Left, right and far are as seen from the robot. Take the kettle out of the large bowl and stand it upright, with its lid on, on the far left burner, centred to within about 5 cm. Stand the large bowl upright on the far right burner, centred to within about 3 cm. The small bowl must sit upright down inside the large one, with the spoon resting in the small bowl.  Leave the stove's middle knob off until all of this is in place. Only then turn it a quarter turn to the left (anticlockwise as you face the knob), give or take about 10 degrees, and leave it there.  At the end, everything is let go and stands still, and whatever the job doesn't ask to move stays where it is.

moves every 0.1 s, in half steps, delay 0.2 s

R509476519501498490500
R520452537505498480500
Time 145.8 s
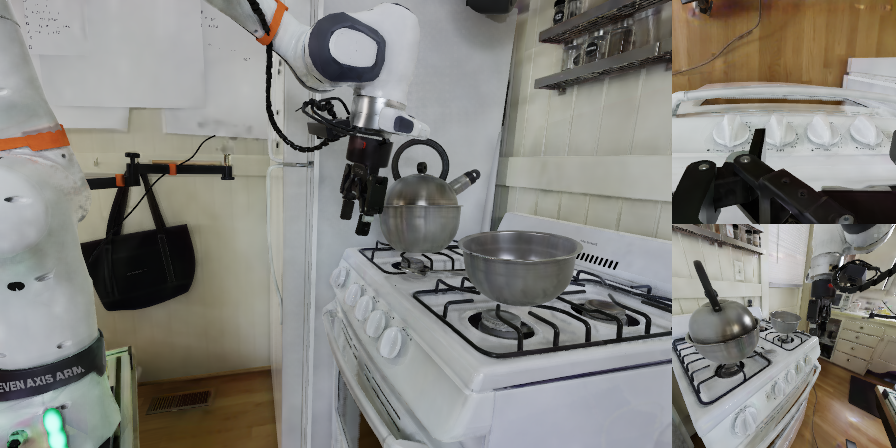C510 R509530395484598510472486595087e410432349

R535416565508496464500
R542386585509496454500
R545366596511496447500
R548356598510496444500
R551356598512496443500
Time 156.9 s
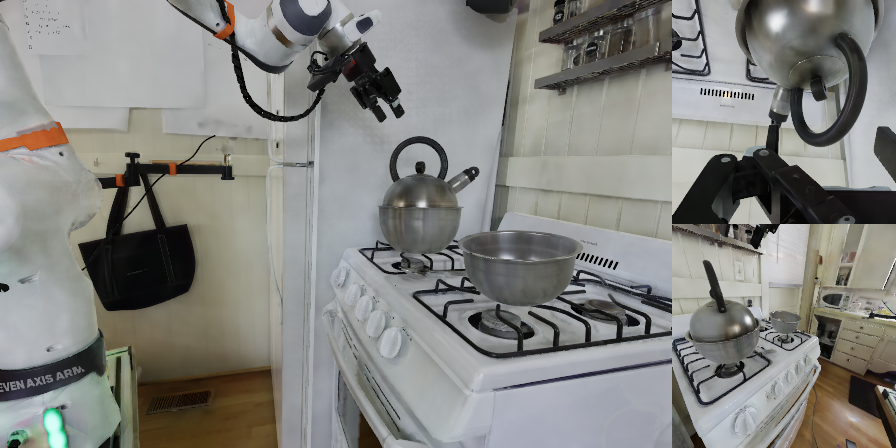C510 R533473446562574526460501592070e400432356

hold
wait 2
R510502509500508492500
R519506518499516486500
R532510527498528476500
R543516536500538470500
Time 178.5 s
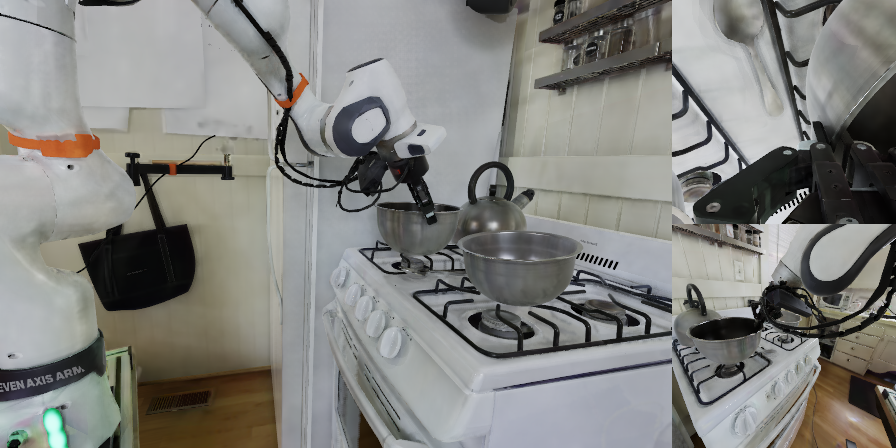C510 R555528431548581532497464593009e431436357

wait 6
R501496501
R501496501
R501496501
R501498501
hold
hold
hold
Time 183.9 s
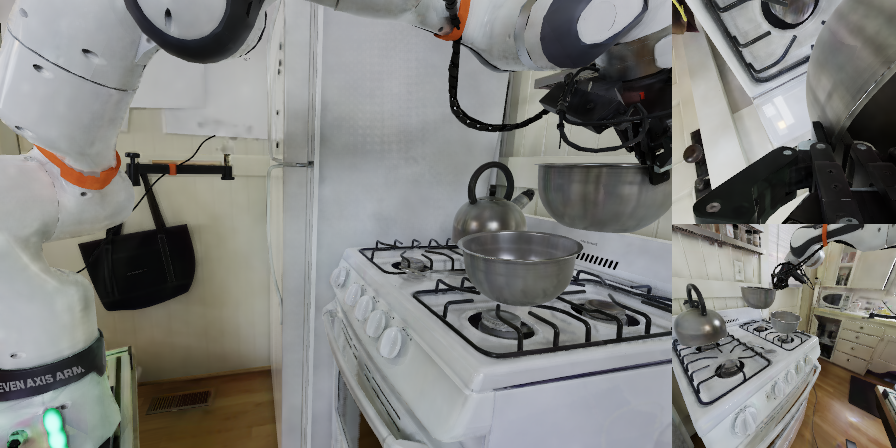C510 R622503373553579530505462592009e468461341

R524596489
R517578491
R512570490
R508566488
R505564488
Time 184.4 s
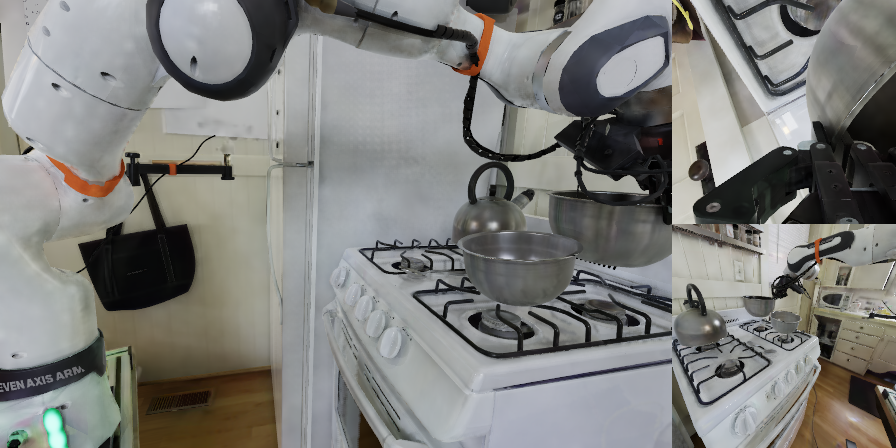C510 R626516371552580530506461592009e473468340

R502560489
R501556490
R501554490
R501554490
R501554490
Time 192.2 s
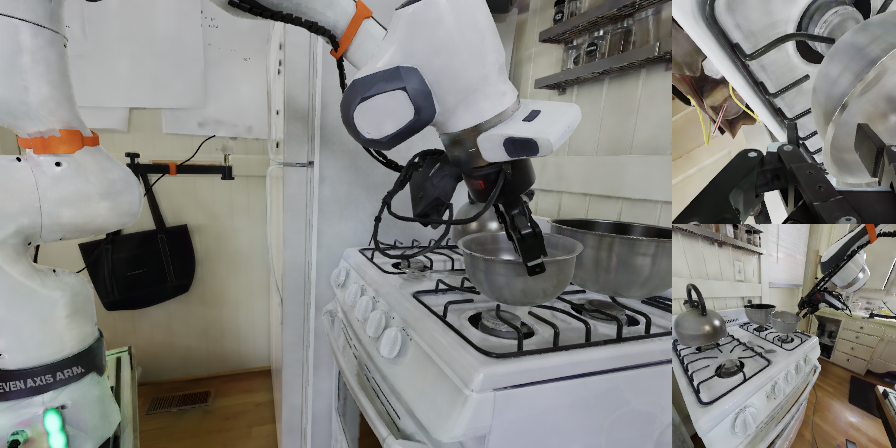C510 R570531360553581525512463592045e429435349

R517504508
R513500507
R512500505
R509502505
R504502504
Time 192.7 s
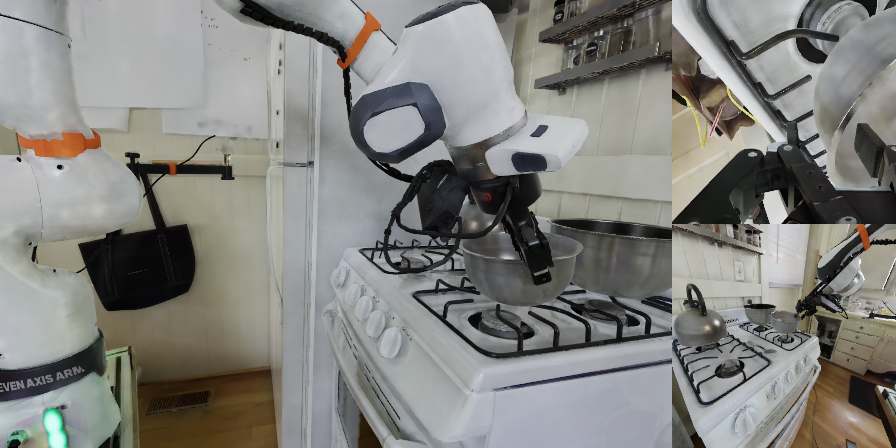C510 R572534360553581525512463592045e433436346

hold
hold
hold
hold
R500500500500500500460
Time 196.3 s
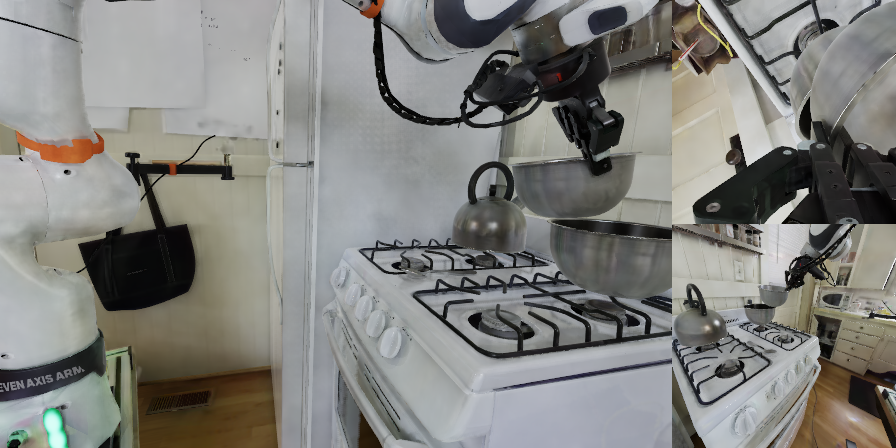C510 R597499368555581520514468594009e443441344

R645512538500498503491
R617520532
R593524529497498503491
R560514523
R536502517
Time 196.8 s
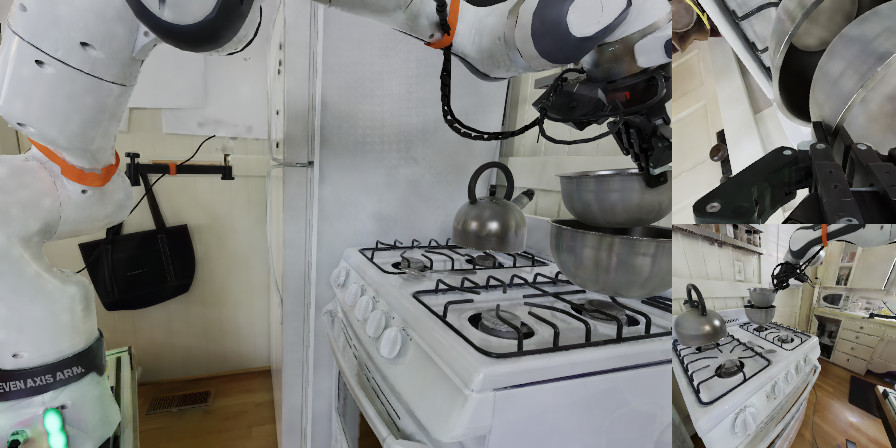C510 R620503373553582520514468594009e467459343

R516490515
R505484513
R499484513
R496486513
R496490513
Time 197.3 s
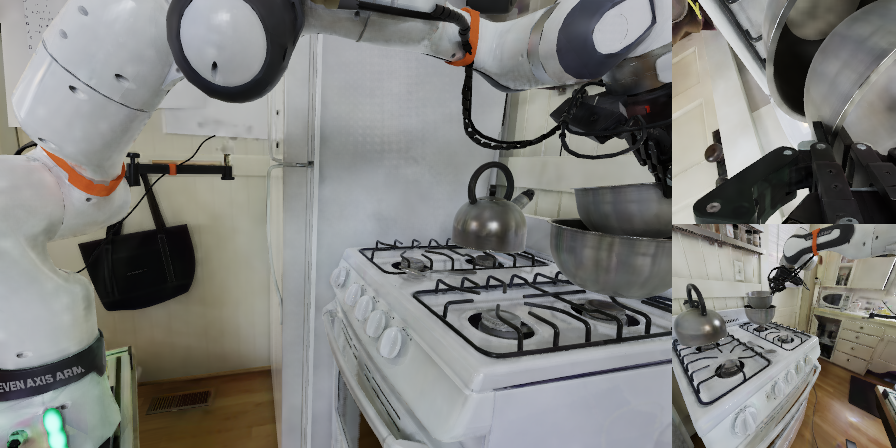C510 R627506373553582520514467593009e474468345

R499496510
R499502504
hold
R500504497
hold
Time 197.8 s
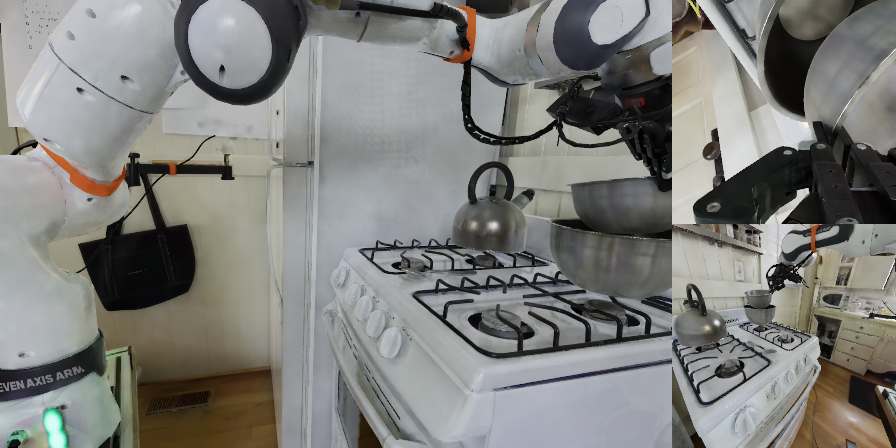C510 R626504375553583519514469594009e474468347

hold
R497498503
R497498503
hold
hold
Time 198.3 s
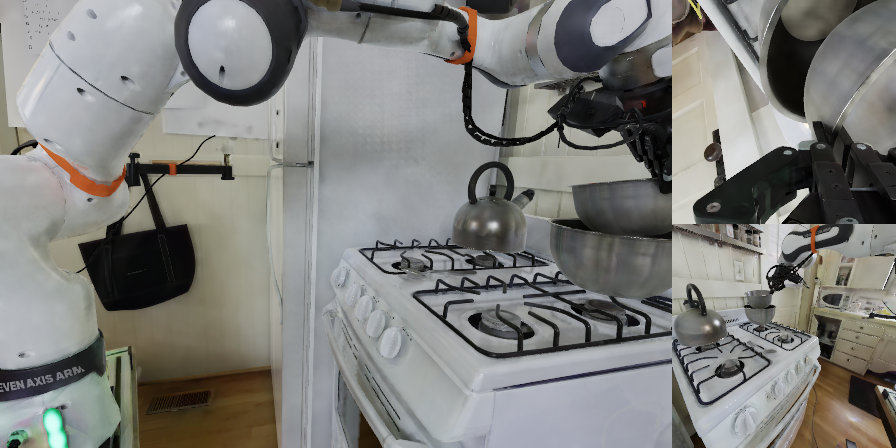C510 R627505375552583519514469594009e475469347

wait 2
R500528503497500503491
R500558506495500509491
R500558506495500509491
R502572507492500512491
R502570507491502510491
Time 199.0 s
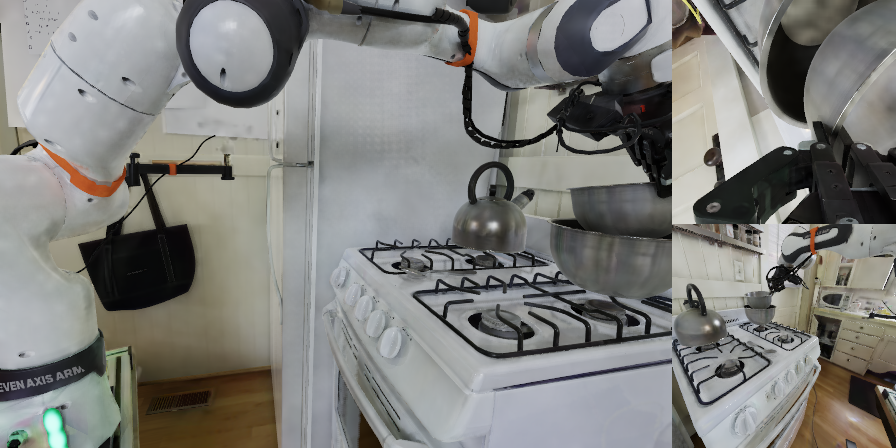C510 R626508375551584520515469594009e475469347

R503564506491502510491
R504546504490502507491
R506538500492504506491
R508532497492504503491
R507530495493504502491
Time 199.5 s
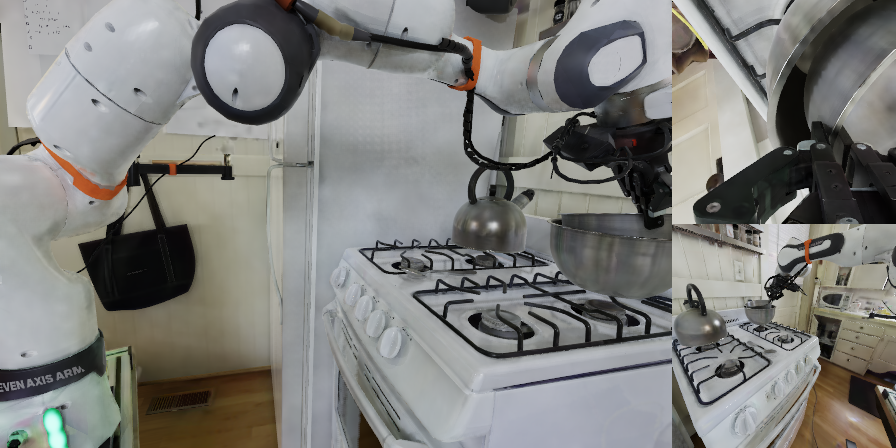C510 R626519377545587518515472595009e477473349

R505528494493504502491
R505530494493504502491
R506528497493504502491
R506526497494504500491
R507526495493504499491
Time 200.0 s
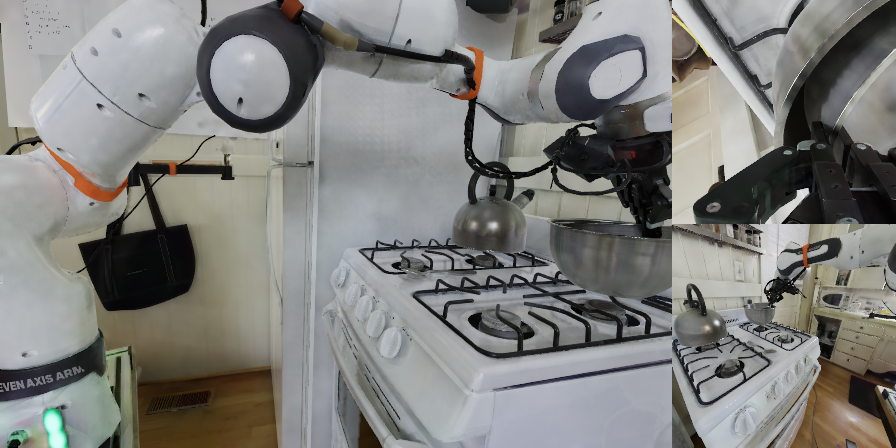C510 R626524377544588518516473595009e478475349

R507522495493504499491
R507516495494504497491
R507512498494504497491
R506508497494504497491
R506508497494504497491
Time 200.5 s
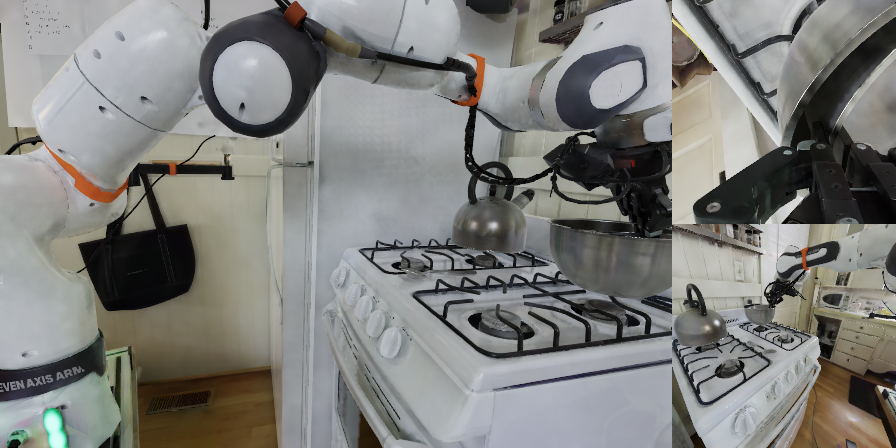C510 R626527377543589518516473595009e479476349

R506508497494504497491
R504508498494504497491
R503506500
hold
hold
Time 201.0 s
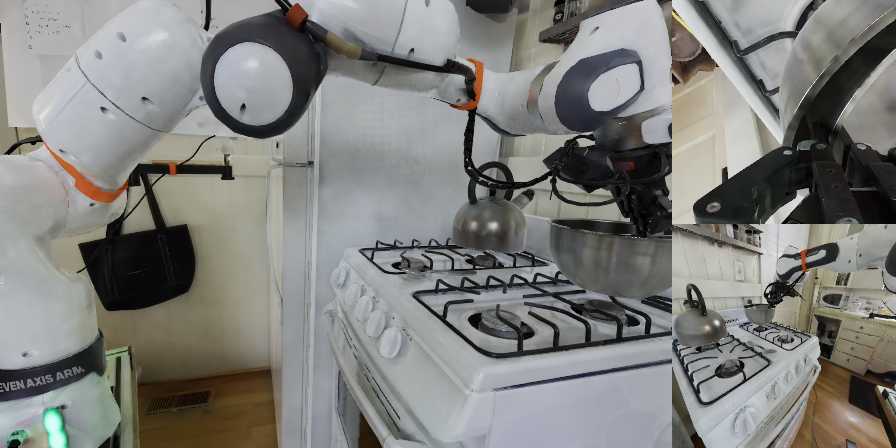C510 R627527377544588515517475595009e479476350

hold
R497502497
R497502497
R497502497
R497502497
R497502497
R497502497
R497502497
R497502497
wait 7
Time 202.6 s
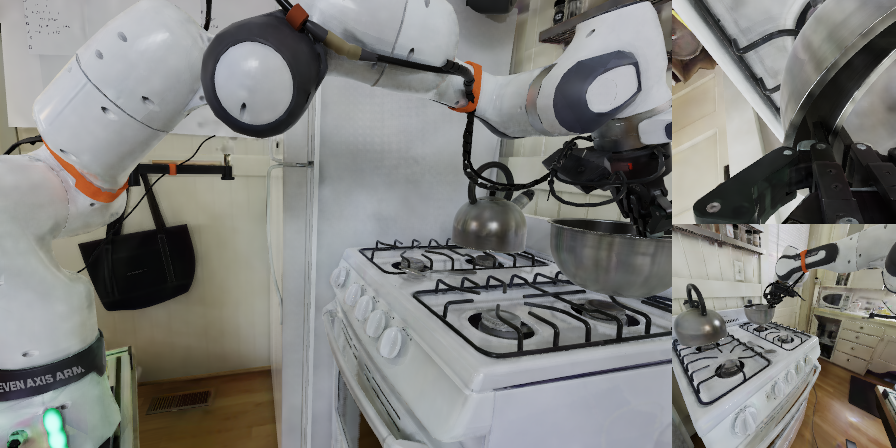C510 R627527377545588514517476595009e479476350

R499502499501500501514
R499500499501500501511
R494486497501500501511
R490466499
R484442499
R479424499
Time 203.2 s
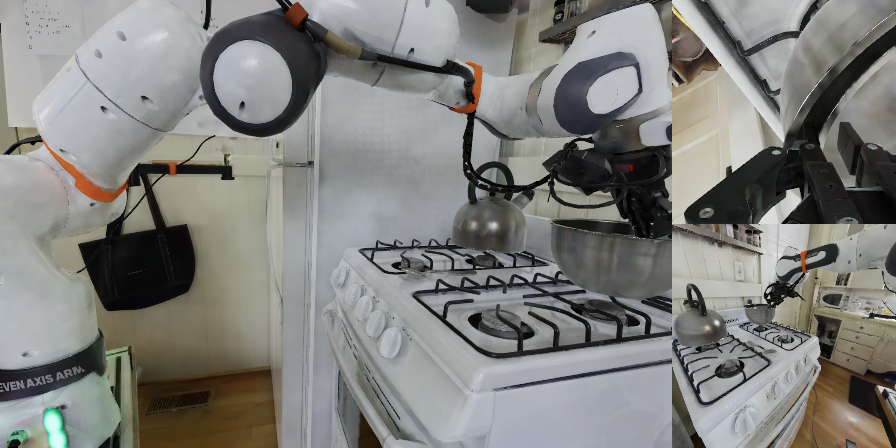C510 R627528376544589514518476595020e479475350

R475400504
R475384510503498503500
R447406546499488510500
R420432581496480516500
R399474616494472521500
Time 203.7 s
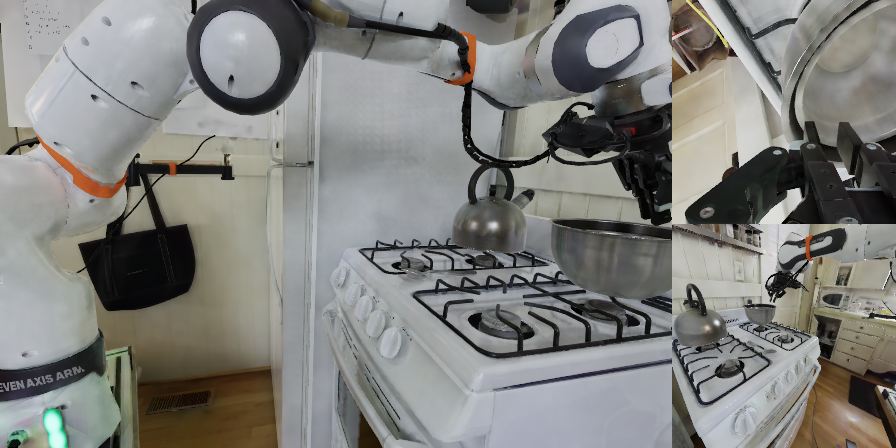C510 R623514374544589512518478596020e476470350

R381504632490466526500
R373522633488464527500
R369528627488462527500
R366528622488462527500
R366526619487462526500
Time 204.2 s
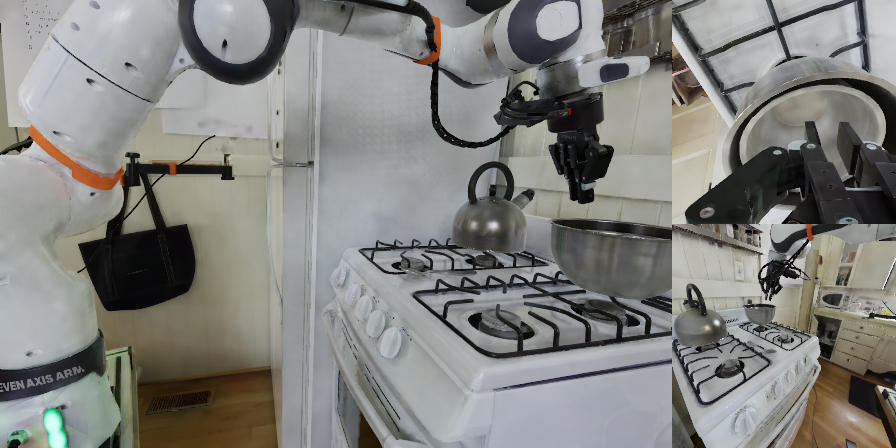C510 R605512393529595510507487599020e470462356

R369524619487462526500
R371522620487464526500
R386518610488466525500
R399514598490468520500
R424508577494472516500
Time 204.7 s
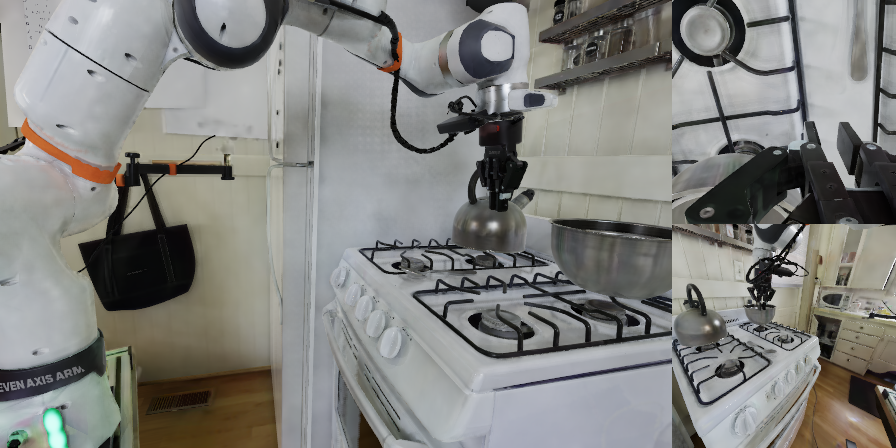C510 R580519415510599504489497599020e464457362

R442502563495476512500
R468496541499482507500
R486490527502486504500
R497488519504490501500
R499488516504490501500
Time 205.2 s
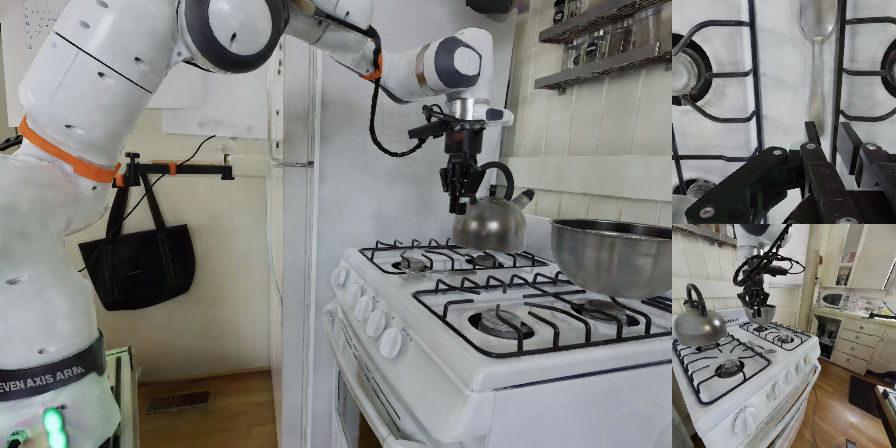C510 R567523426500600498479502598020e462456368

R501488517504490501500
R501488517504492501500
R501486517504494501500
R503488514
R503492511
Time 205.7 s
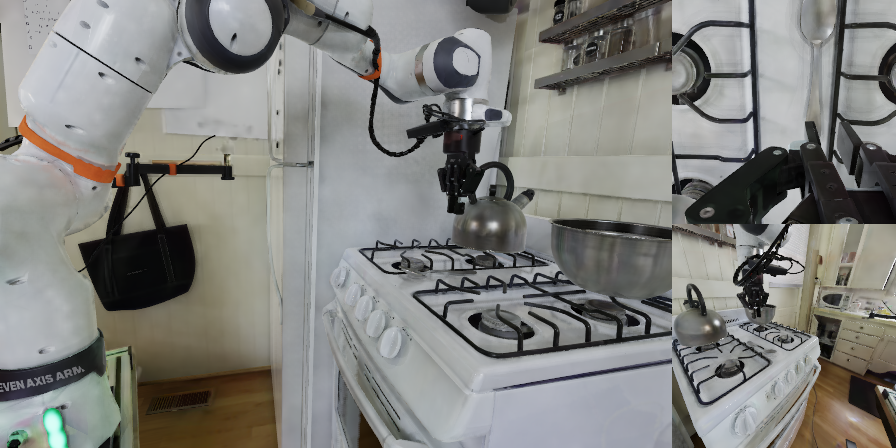C510 R566522427500600498476501597020e462456368

R505498507
R506504505
R504506504
R503506506
R502504504
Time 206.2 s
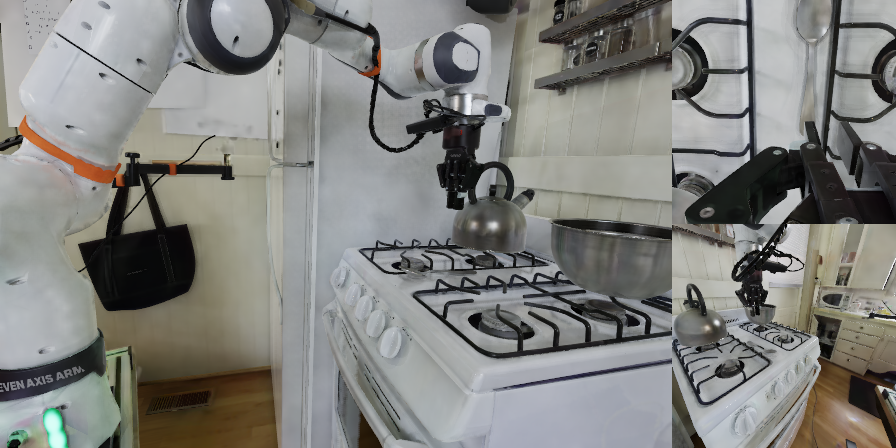C510 R566521427500600499475501597020e462457368

hold
hold
R497498500
hold
hold
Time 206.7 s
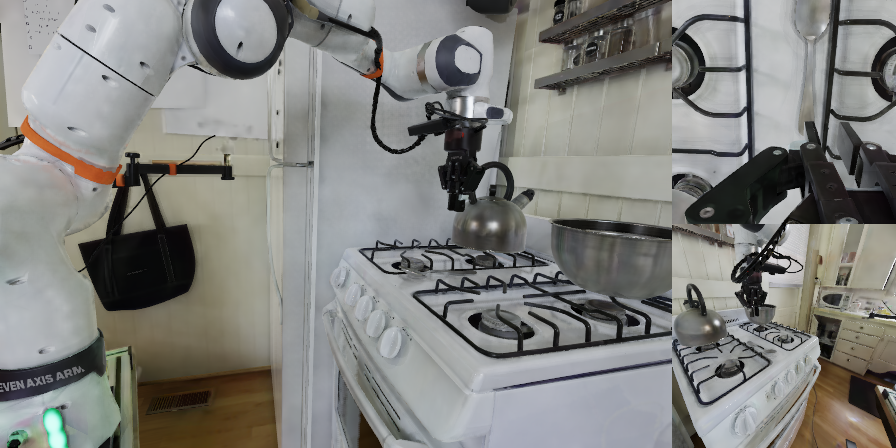C510 R567521428499600500475500597020e463458368

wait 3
R496526499499500501508
R494554497499500504508
R493582496498500509506
R496600496498502509500
R500598497497502506500
R501598499497502506500
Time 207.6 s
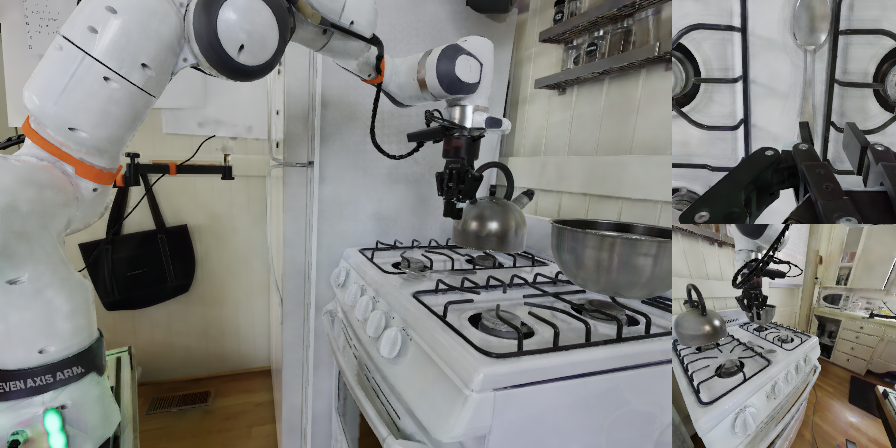C510 R565528428495600499474500597028e464459368

R501590499
R503578500499502501500
R504568501
R504558501
R504548501
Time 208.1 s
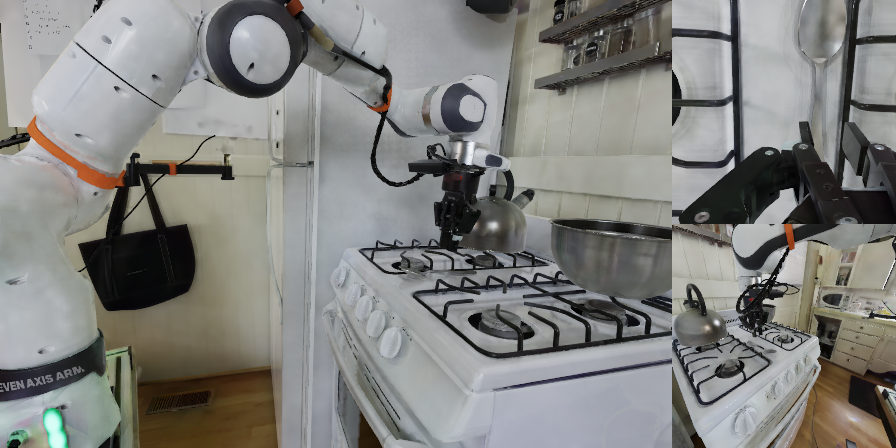C510 R564544427489599498475499597028e468463369

R504542501500502497500
R504532501
R506528503
R506526503
R506528503
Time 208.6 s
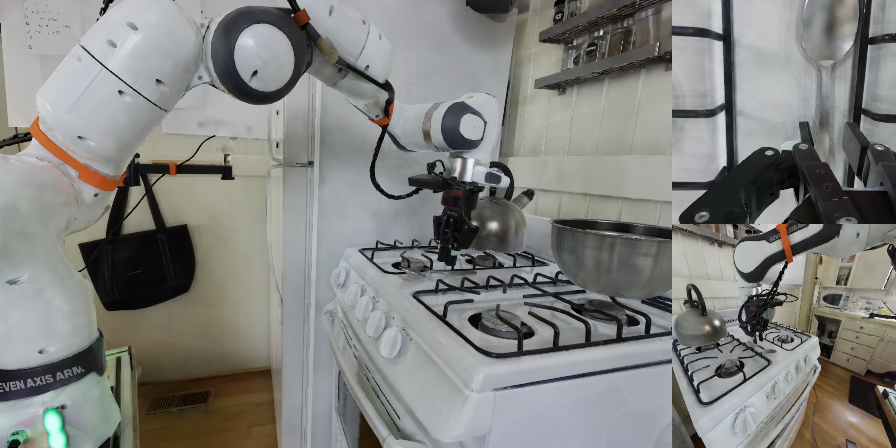C510 R564552427488599498475499597028e469465369

R504528501
R504528501
R504522501
R506516503
R506512503
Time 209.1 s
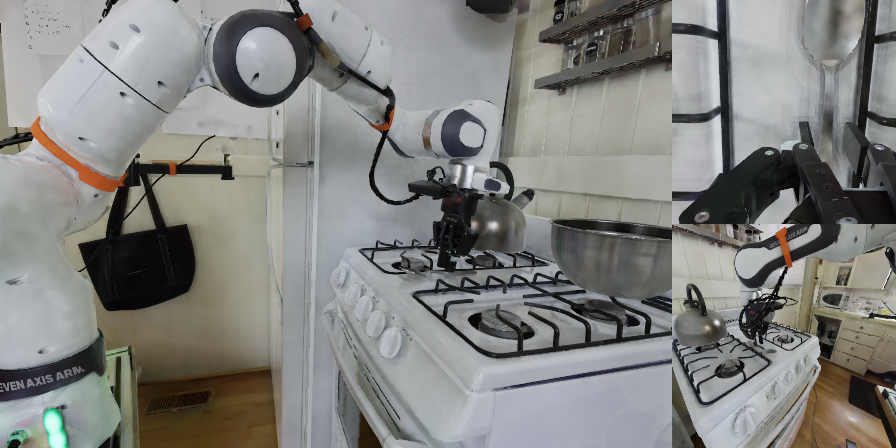C510 R564555427488599498475499597028e470466369

R506510503
R506510503
R506510503
R503508500
R500504500
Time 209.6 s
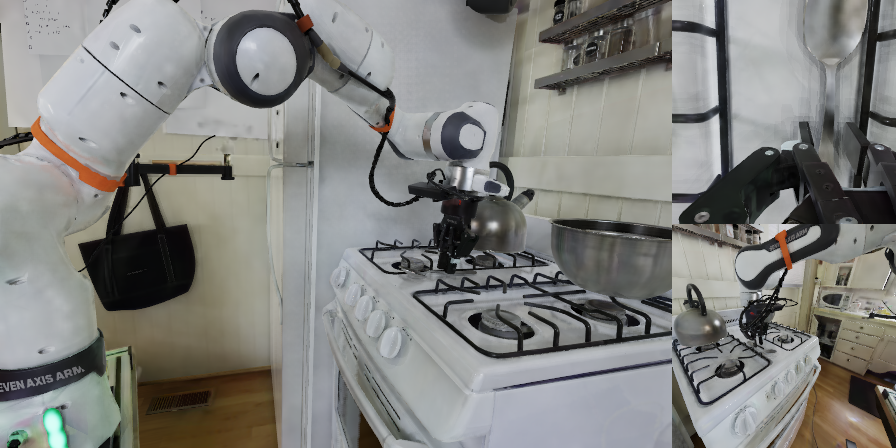C510 R564556427488599498475499597028e470466369

hold
hold
R497496500
R497496497
R497496497
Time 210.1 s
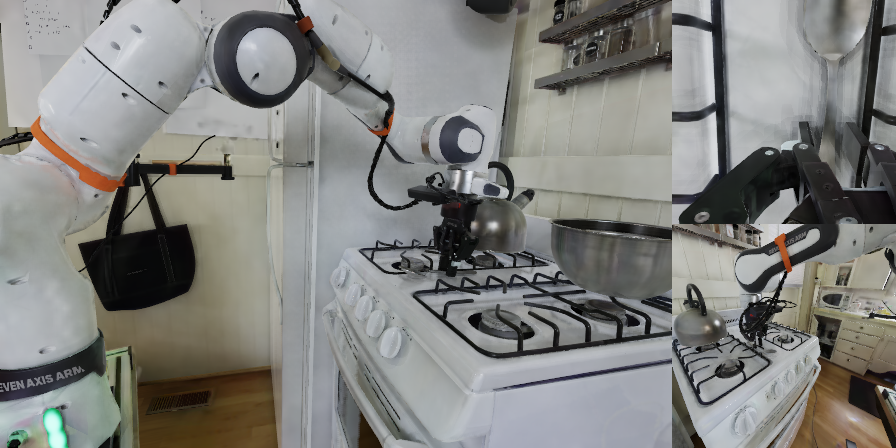C510 R565557427490599498475499597028e470466369

R497496497
R499496499
hold
hold
hold
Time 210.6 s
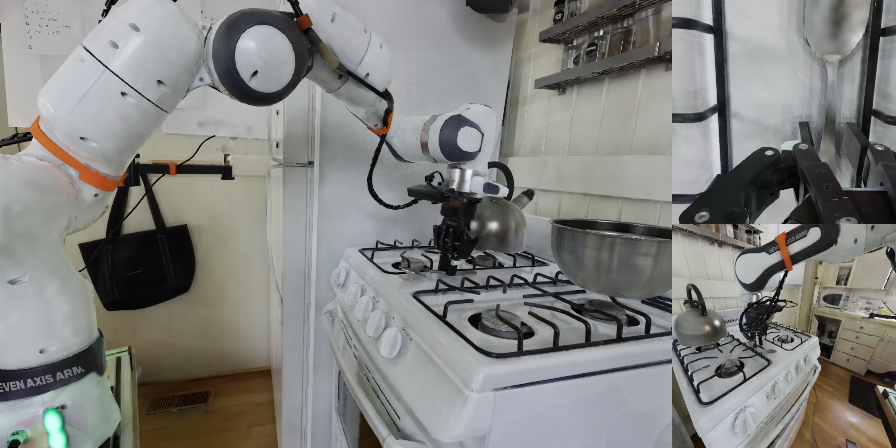C510 R564557427490599498476500597028e470465369

hold
R500502500499500501472
R500500500499500501472
R500500500499500501475
R500500500500500500485
R500500500500500500490
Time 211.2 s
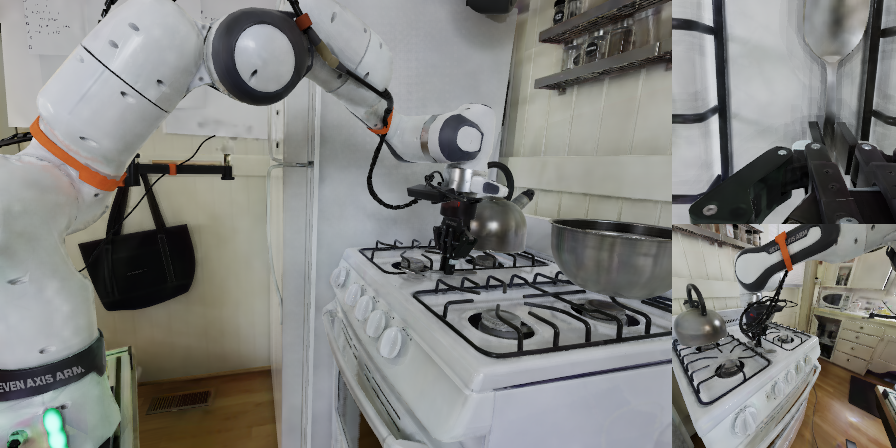C510 R564557427490599498476500597012e469465369

R500500500500500500490
R500500500500500500490
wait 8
R500480500
R500460500
R504424498
R510394495500500497490
R525372490502500489490
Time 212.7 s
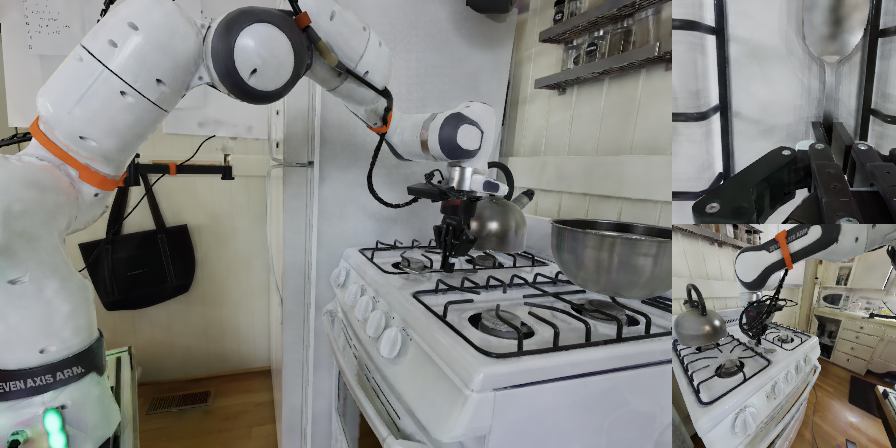C510 R564555427490599498476500597010e469464369

R537362483505500483490
R546362477505500480490
R548364471505500480490
R553368469506498479490
R557372468505498477490
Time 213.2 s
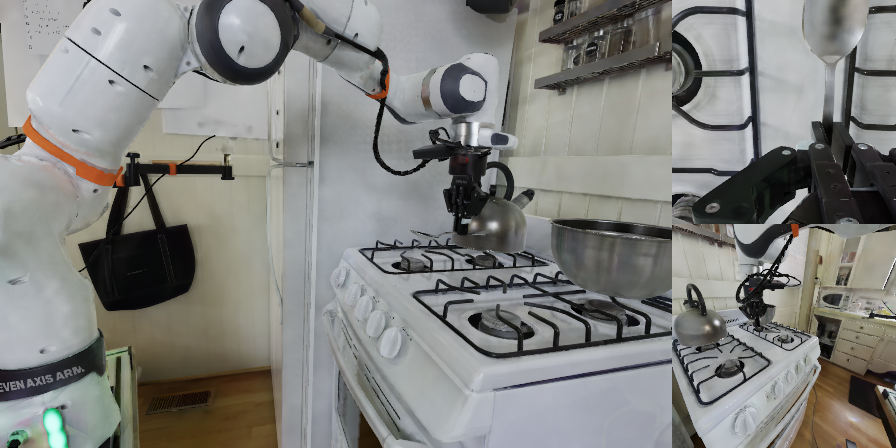C510 R570531425500600499478501598010e465459368

R571382462505496474490
R583392454506496470490
R591420451506496470490
R598444449504496469490
R596464452503496470490
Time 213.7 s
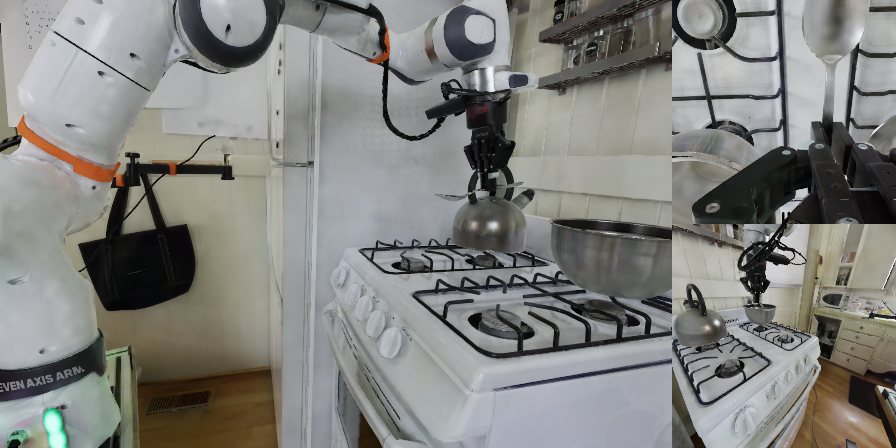C510 R581508419517599503481500598010e462456366

R597478453502496469490
R600486453502496469490
R600494453502494469490
R601500452502494469490
R603502450500496467490
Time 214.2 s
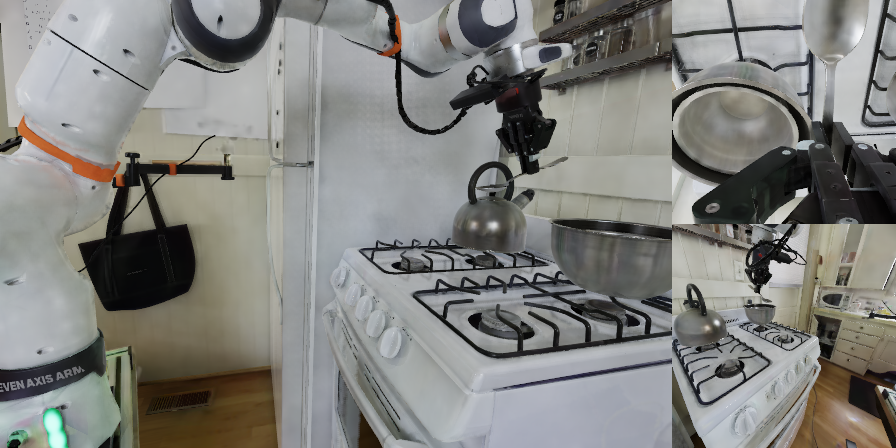C510 R597500411535594507484499599010e463456364

R600500451499496469490
R598500452499496469490
R600498453500496467490
R601496452500496467490
R601512455499496469490
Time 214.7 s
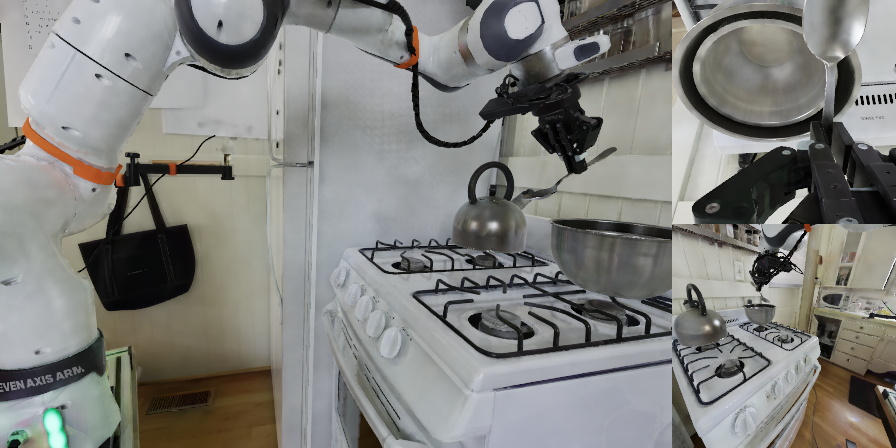C510 R614499402551585509486498599010e466459361

R602526458497496470490
R598536465497496473490
R581558477496494480490
R566574487495494485490
R555582493495494487490
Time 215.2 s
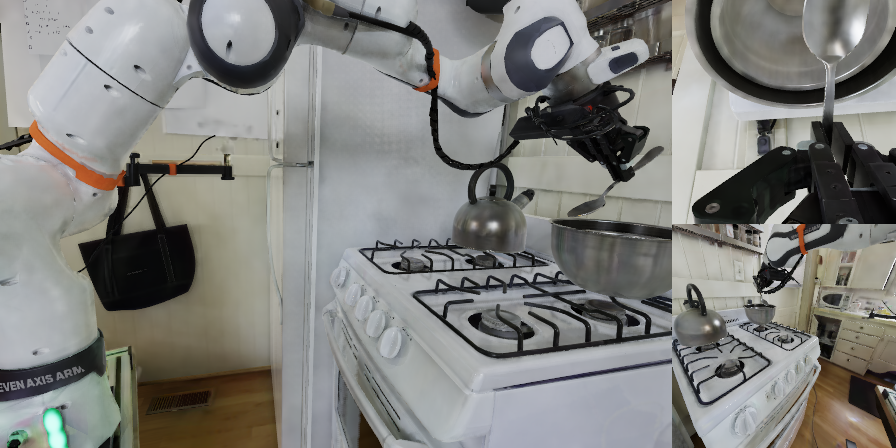C510 R628502395564576511487497599010e472465359

R547584497495494490490
R541578497494494492490
R535566497493496493490
R531546499493496493490
R527536500493496493490
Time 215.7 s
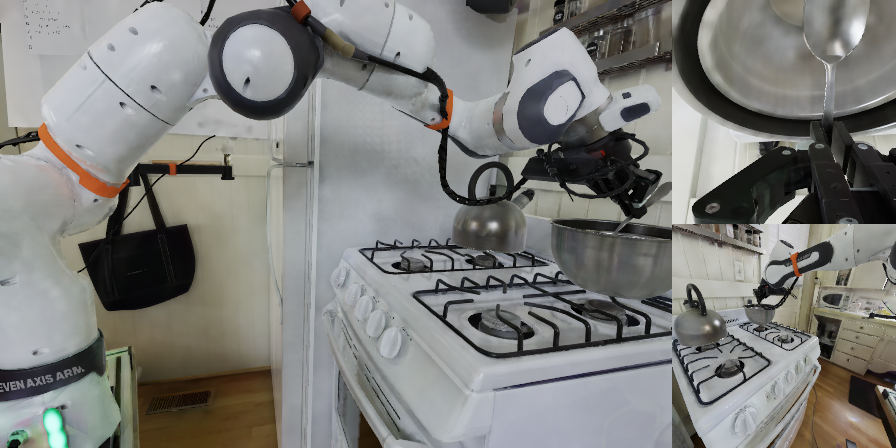C510 R635518394566574512487496599010e477473359

R527530500493496493490
R525528499493496493490
R524526498495496493490
R521520498495496493490
R521518498495496493490
